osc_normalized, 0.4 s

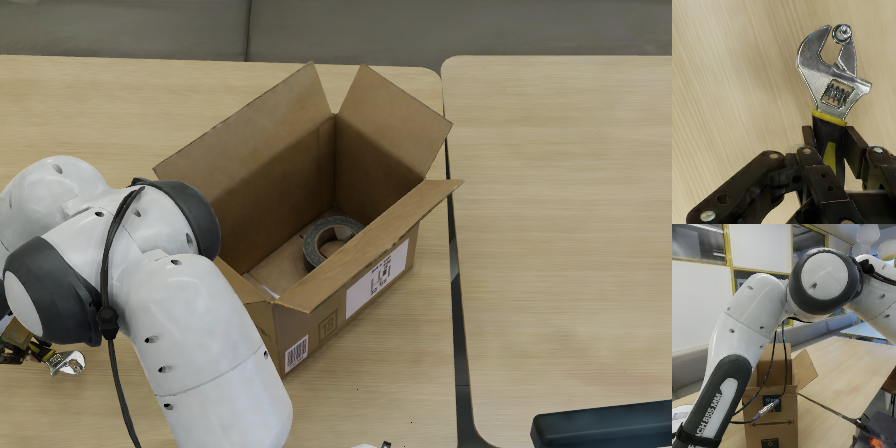R 369 487 66, -3 -17 -99, -96 26 -2, 27. Camera -196 -58 1300, 57 5 -82, 9 -100 0

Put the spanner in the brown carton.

[0.089, -0.227, 0.557, -0.064, -0.005, -0.457, 1.00]
